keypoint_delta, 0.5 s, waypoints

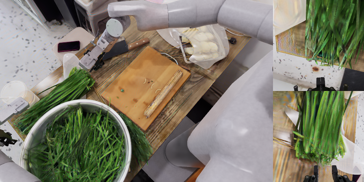R -211 665 391, -59 79 -20, -75 -44 48, 27. L -500 685 100, -23 96 17, 78 29 -56, 0. Camera 751, 0 92 38, 100 0 0

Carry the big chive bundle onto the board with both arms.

R492524497493497502501500497 L506525507500499501501499502
